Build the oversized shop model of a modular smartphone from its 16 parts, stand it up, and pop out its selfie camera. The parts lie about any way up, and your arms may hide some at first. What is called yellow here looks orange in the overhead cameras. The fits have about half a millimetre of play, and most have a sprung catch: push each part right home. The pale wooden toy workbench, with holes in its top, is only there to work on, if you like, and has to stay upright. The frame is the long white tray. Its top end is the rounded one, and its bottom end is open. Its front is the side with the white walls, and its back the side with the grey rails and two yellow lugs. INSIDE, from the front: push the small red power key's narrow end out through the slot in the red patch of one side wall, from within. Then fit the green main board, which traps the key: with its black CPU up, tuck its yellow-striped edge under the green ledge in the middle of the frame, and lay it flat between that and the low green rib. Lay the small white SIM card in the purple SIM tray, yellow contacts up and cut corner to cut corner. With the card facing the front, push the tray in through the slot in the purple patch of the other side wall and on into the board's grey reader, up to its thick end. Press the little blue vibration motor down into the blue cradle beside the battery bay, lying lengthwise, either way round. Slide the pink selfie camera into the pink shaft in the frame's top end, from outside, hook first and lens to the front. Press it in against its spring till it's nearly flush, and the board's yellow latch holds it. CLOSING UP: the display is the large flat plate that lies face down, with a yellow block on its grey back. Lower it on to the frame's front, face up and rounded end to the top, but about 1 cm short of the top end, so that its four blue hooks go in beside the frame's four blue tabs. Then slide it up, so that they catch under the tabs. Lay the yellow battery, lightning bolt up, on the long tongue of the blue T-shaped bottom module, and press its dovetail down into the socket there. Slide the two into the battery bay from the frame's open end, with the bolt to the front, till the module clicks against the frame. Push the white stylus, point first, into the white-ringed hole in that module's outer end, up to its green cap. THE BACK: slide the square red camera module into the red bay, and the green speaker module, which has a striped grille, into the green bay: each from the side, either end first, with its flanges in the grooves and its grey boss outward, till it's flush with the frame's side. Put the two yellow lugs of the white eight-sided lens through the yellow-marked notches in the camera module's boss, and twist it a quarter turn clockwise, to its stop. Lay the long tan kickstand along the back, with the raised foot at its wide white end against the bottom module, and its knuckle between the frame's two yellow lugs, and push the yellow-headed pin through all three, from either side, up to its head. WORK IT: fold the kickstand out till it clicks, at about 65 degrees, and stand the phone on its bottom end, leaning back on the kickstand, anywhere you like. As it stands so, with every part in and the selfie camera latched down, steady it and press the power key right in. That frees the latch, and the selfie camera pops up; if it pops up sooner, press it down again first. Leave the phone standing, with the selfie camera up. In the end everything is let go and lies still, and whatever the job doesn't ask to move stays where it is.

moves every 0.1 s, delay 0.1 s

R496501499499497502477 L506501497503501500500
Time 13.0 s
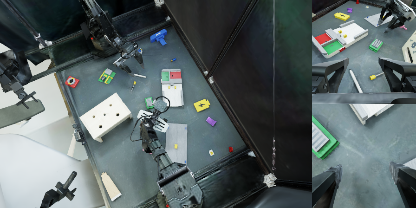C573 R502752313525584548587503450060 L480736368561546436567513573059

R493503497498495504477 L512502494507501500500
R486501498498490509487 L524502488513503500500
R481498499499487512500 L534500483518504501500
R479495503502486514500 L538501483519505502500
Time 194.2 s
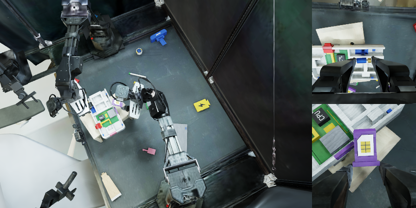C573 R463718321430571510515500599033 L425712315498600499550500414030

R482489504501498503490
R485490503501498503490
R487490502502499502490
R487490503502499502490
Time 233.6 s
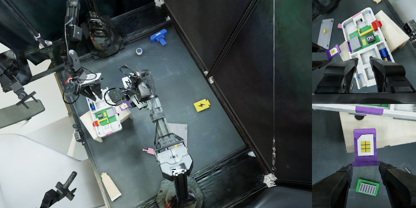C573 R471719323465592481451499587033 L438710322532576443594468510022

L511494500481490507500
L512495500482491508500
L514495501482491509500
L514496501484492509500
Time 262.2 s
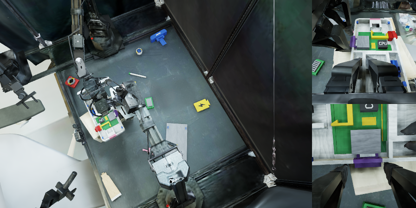C573 R458722312464591480452500588046 L445720316541557429586502551007

R507492507 L498501500
R508493508 L497500499
R508494508 L496501499
R510494509 L496499499
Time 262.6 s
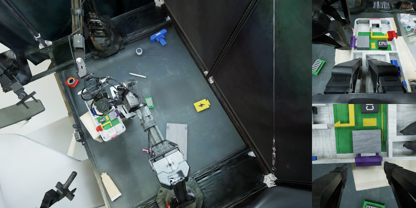C573 R459720312464591480451501587046 L446720317542557429585501552007

R509494509 L495499498
R508496508 L494499498
R505496507 L493499498
R504497506 L493500498
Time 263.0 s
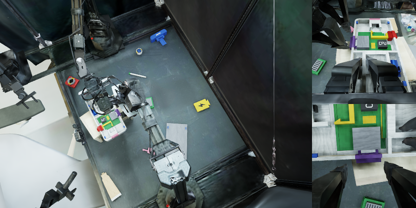C573 R461720313464591479451501587046 L446720317542557430585501552007

R504497506 L494500498
R504497506 L493500498
R504497506 L493500498
R504498506 L493500498
R503498505 L493499498
R503498505 L493499498
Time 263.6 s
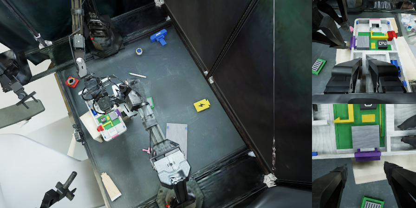C573 R461719314464591480451500587046 L446720317542557430585501553007

R503499505 L493500498
R502500503 L493499498
R502500503 L493500498
R503499504 L493500498
R503499504 L493499498
R502500504 L493500498
R503500504 L494500498
R502499504 L493499498
R502500503 L493500498
R502499504 L493499498
R503499504 L493500498
R505494505 L493500498500502500514
R507490505500502500500 L493499498500502500512
R512488504500506499495 L493496499500502500509
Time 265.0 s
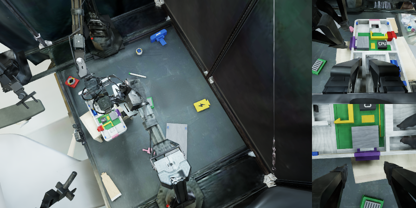C573 R461718314464591480451500587046 L446720317543557430585501553013

R516488502500510498495 L492492499
R521495497500516496500 L490485501
R524505491499520494500 L489479503500503499500
R525509489499522493500 L487480505501505494513
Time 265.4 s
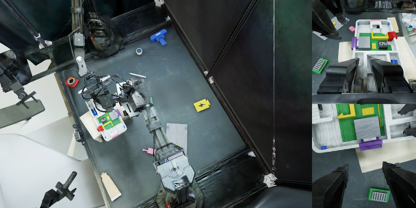C573 R466714313464592485463501593042 L447718318543558431585500553018

R525511487499522493500 L483482505503507489513
R526512487499522493500 L480485506504509485507
R527512487500522494500 L480487508505510482500
R526513488500521495500 L482489509505511481500
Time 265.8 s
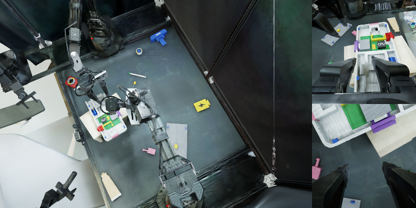C573 R474716307468595493490504599042 L444712321548554431586486549030

R525513489500520495500 L482492510506511480500
R526514488500521495500 L483493510506511480500
R527515487500521495500 L482493511506511480500
R527515487500522495500 L483494511506511480500
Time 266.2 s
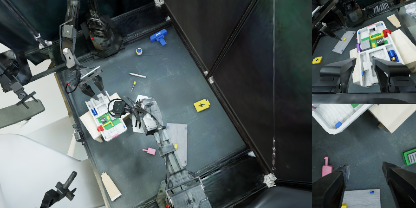C573 R482719301472596502516503599042 L441708324553547430584463538030

R528516486500522496500 L482494511505511480500
R528517486501522496500 L483494511505511480500
R528517486501522496500 L484495511505511480500
R527518487501521497500 L484496511505510480500
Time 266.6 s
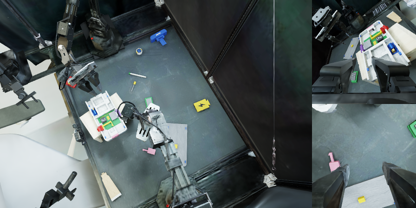C573 R490722295477597511542500591042 L438705328556539427576441527030

R526517487501520497500 L483497511505510479500
R527518487501521498500 L483497511505510479500
R527518486501521498500 L484497511505511479500
R528519487502521498500 L484497510504511479500
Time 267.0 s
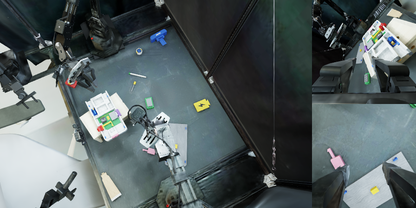C573 R498725289482596519564497577042 L434703332558529424561422516030

R528519486502521498500 L483499511504510479500
R528520486502522499500 L484499511504509478500
R528520485502522500500 L484500511504509478500
R527520486502521500500 L484501511504509478500
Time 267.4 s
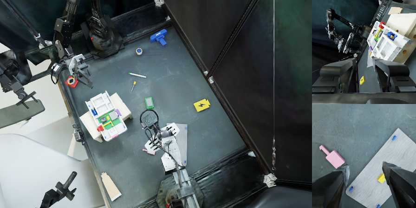C573 R506729283487595527582495557042 L431701335557518420540409508030

R526520486502520500500 L484501510504509478500
R526520486502520500500 L485501510503508479500
R527520486502521500500 L484502510503508479500
R527520486502521501500 L485503508503507483500
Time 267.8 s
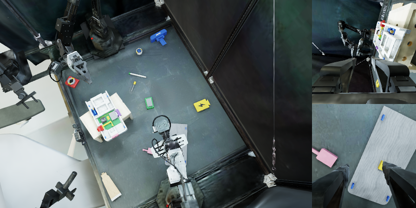C573 R514733278493593535594495533042 L428700339554507416516401502030

R526521485502521501500 L488503506502506487500
R525520486502520501500 L490504503502505493500
R522519488501517501500 L492504502501504496500
R518517491500513500500 L493504501501503498500
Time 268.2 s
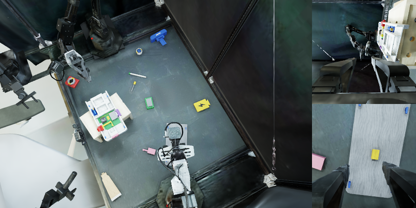C573 R521738273499591541600498508042 L426700340551501414504400501030

R514518494499509500500 L493505501501503498500
R510518497498506499500 L493505501501503499500
R508517499498505499500 L492505501502503499500
R507517499498503499500 L493505501501503499500
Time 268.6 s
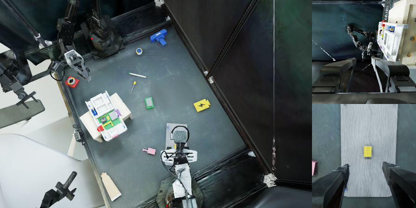C573 R524741271502590544600500497042 L426700340551501414503400501030

R506515499497502499500 L493504501
R505515500497502499500 L493505501
R504516500496501498500 L493505501
R504517500496500498500 L493505501
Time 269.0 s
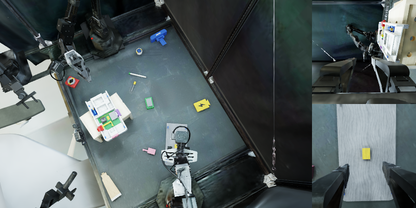C573 R525744272502589545600500494042 L426700340551501414502400501030

R503514499496500499500 L493505501
R503511498496500499500 L494505501
R503510497496500498500 L493505501
R503510497496500498500 L493505501
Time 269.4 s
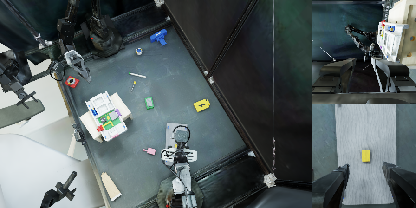C573 R525745273503590544600500493042 L426700340551500414502400501030

R503509497497499499500 L493505501
R502509497497499499500 L494504501
R502508498497499499500 L493505501
R503509497497500498500 L493505501
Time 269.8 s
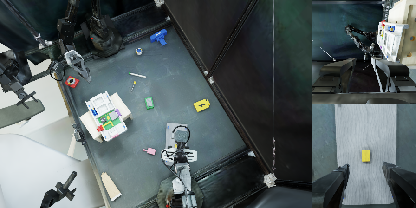C573 R525745273502590545600500494042 L426700340551500414502400501030

R503509497497500498500 L493505501
R503508497496500498500 L493505501
R502508497496499499500 L493505501
R502507498497499499500 L493504501
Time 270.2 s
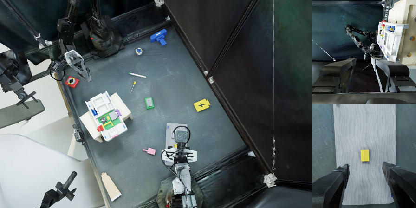C573 R525745272503590544600500493042 L426700340551500414502400501030

R502508498497499499500 L493505501
R502508498497500499500 L493505501
R503507498497500498500 L493505501
R503507498497500498500 L493505501
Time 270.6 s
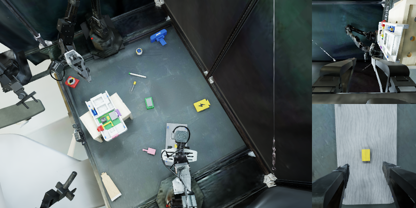C573 R525745272503590544600500494042 L426700340551500414502400501030

R503508498497500499500 L493505501
R502508498497499499500 L492505501502503499500
R502508498497499499500 L493504501
R503508498496499498500 L494504501
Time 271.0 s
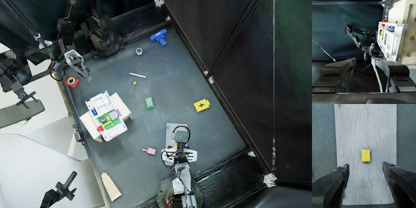C573 R525745273502589545600500494042 L426700341551501414502400501030

R503508497496500498500 L492505501
R503508498497500498500 L493504501
R503508498497500499500 L493504501
R502507498497500499500 L493504501
